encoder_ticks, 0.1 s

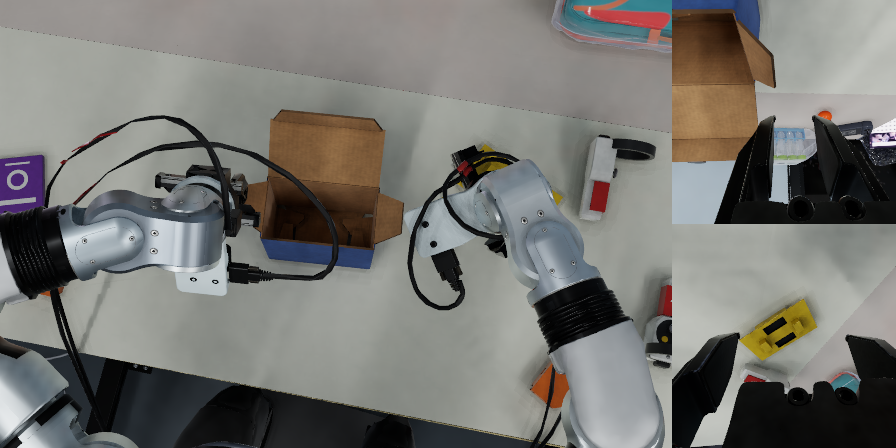R joints -92 -54 79 17 1 -3 74, 370 -108 124, 26 7 -96, 74 63 25, 81. L joints -101 79 -82 -25 23 -20 -73, 301 148 172, 51 11 -85, -18 98 2, 26. Camera 115 -26 899, 24 7 -97, 28 -96 0
1001,1432,2944,2247,2054,2015,2885,81,894,2942,1121,1762,2308,1821,1221,26

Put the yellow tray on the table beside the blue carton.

996,1464,2989,2299,1946,1923,2851,82,894,2942,1121,1762,2308,1821,1221,26
